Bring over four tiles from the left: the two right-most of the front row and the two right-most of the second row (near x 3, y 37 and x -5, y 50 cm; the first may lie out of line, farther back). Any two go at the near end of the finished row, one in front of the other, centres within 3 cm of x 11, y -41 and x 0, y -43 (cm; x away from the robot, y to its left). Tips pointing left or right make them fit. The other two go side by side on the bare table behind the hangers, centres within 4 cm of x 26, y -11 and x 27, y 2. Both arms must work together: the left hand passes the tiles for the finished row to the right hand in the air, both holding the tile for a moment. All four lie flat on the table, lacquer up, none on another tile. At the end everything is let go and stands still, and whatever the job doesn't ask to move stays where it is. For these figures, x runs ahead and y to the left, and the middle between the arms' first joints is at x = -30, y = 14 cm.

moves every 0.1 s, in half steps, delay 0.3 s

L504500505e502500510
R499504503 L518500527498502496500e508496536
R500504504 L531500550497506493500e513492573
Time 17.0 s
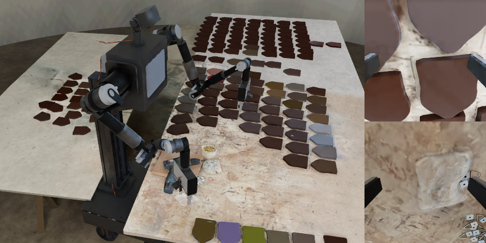C534 R499804547500600501459500591082e462780608 L588805735499600500467500406082e528785766

R499502503 L540498572498510490500e517484605
L547490587497512488500e518470627
L549480597497514488500e518454644
L546466602497514488500e515436658
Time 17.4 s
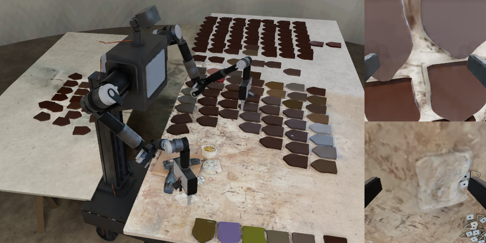C534 R499804547500600501459500591082e462780608 L593805740503600497463498407082e529784776

L539452599497516488500e511418662
L527442593497516488500e503402654
L517432584496516491500e496388647
L509428570497514493500e493382624
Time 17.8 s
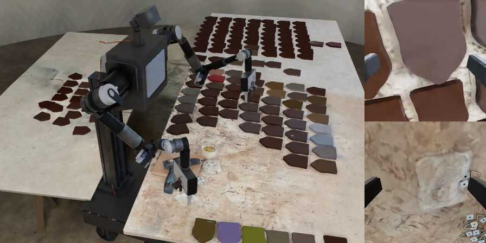C534 R499804547500600501459500591082e462780608 L602800757511599491452497413082e532773805

L500426558498512494500e490378608
L496430543498512494500e488384587
L493440531498510496500e487400564
L494454522501506497500e490424543
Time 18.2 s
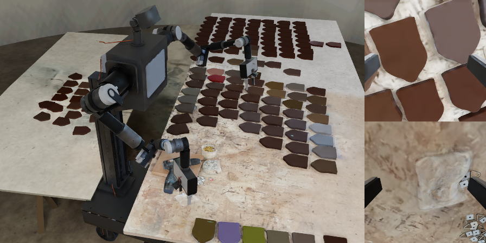C534 R499804547500600501459500591082e462780608 L604786770515598484441496419082e532751834

L498472516e495454524
L500488511e496480510
L502496506
L502496504
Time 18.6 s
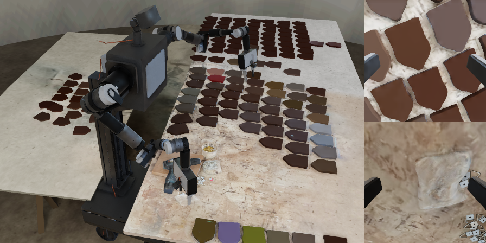C534 R499804547500600501459500591082e462780608 L603776775516597481436495423082e530733846

L502496506
L502496506
L502496506
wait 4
L500500504e498500501
L497502514502502499500e493496505
L497504529504502500500e487490512
L492506544509502501500e483482516
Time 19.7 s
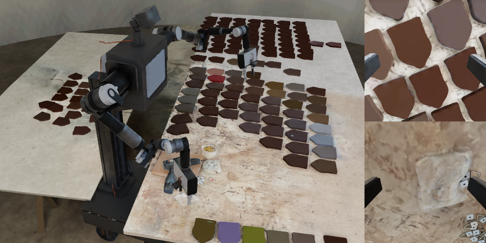C534 R499804547500600501459500591082e462780608 L603775776516597481436496423082e529731848

L489506557513504501500e478476520
L487504568516506502500e475470523
L487500574518508501500e471462525
L484496578520510501500e471454525
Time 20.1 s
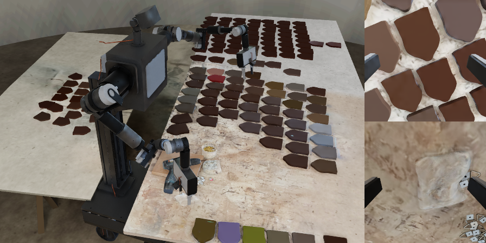C534 R499804547500600501459500591082e462780608 L602776783516598486434500425082e526728850

L483492579524514501500e475448523
L486486575527518502500e482440518
L488480565528522504500e490436513
L490476554530526505500e500432504
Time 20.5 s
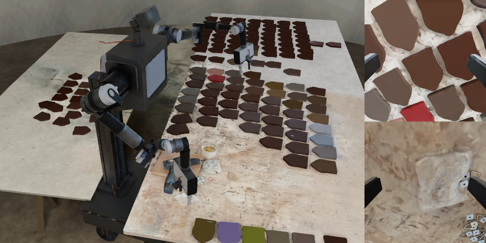C534 R499804547500600501459500591082e462780608 L599775799515599498429510430082e521720855

L496474536528530506500e510432498
L499474518529538507500e520430490
L501478497528542510500e533434480
L505488474527546513500e545444468
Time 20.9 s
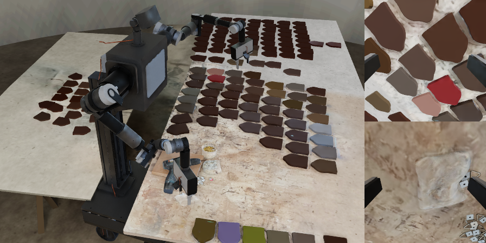C534 R499804547500600501459500591082e462780608 L597771812514598516417521448082e520706857

L504496453525552513500e557456459
L499512429523556519500e564470452
L493526410517558521500e572486444
L484542392514560523500e574502439
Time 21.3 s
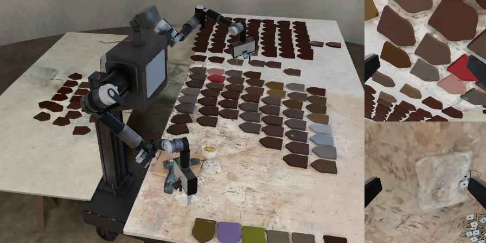C534 R499804547500600501459500591082e462780608 L598766810515594531404521482082e528694852

L471554382509560527500e573520435
L456564373505562528500e571538432
L440572365500562530500e566554429
L424576367496558532500e557568433
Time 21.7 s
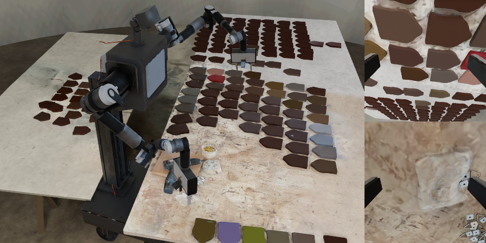C534 R499804547500600501459500591082e462780608 L595772790515592535404506527082e542692841

L408578365491556532500e548582433
L395574370486554534500e537590437
L385564379483550533500e524596443
L382556386481546532500e514600445
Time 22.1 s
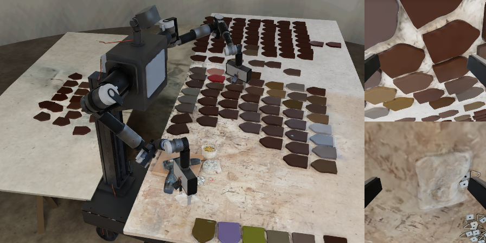C534 R499804547500600501459500591082e462780608 L582786762509595528426487566082e555703826

L379546396481542532500e505600448
L382536408480534530500e495596452
L388526418479530528500e486590460
L398518432480526525500e482582466
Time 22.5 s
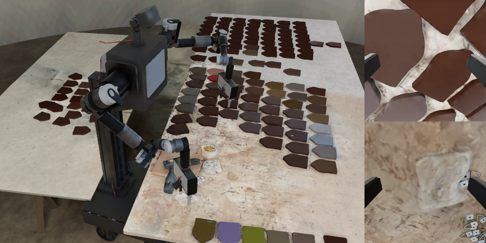C534 R499804547500600501459500591082e462780608 L559799737494599515459484590082e560722814

L414510443481520521500e479570474
L426506452483516518500e478562479
L442502465489512515500e482548482
L458500476491508510500e487532488
